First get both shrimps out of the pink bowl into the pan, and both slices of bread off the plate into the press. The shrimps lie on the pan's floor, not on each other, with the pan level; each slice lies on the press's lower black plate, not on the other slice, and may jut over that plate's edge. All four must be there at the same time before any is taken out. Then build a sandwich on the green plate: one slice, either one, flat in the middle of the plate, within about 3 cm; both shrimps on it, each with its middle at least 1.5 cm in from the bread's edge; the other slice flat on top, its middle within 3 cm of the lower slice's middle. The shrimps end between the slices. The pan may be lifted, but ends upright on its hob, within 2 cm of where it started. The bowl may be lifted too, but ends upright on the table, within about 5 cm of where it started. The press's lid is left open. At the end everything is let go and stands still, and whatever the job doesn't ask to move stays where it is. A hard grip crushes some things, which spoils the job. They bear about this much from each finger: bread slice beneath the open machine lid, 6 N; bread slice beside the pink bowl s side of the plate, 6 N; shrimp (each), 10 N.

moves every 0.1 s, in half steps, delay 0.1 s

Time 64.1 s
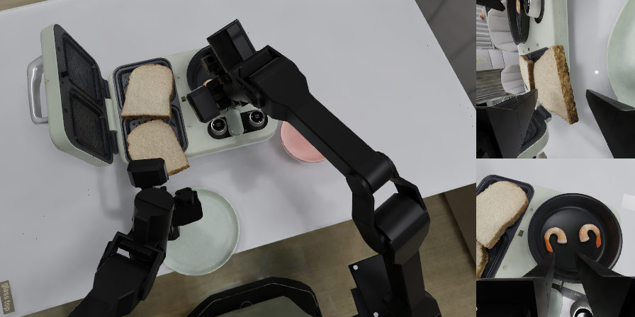C571 R491665346469582548584500554026 L458673300492557582504582444064

L498498534
L497496520
L500494508
L499474504
L500450508
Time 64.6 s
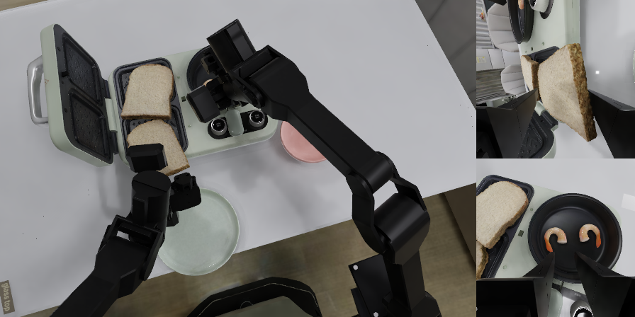C571 R491665346469582548584500554026 L458673306492557582504582443064

L500448508500500500486
L501458506500500500486
L500464508500500500480
L497470512500500500492
L500480510500500500476
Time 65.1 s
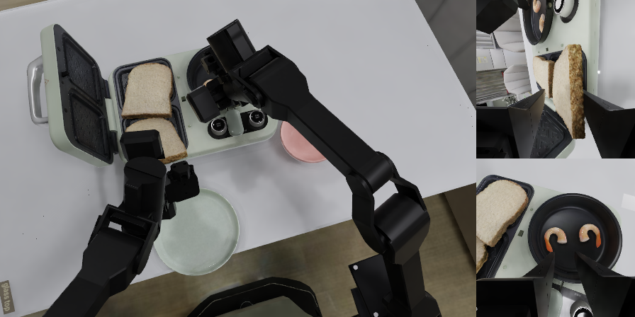C571 R491665346469582548584500554026 L458663308492557582504582443036

L501486506500500500493
L500496502500500500484
hold
L500502500500500500495
hold
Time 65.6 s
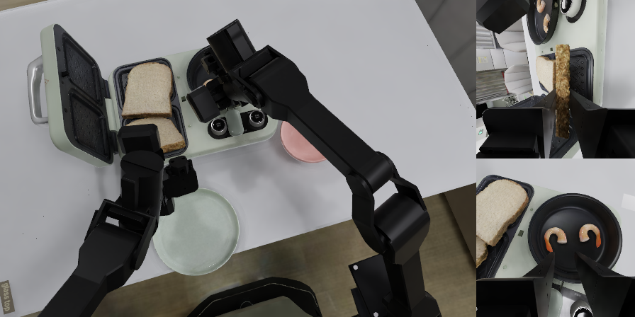C571 R491665346469582548584500554026 L458660309492557582504582443014

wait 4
L500492500
L500482500
L500466498
L501458494
L504460482500504500500
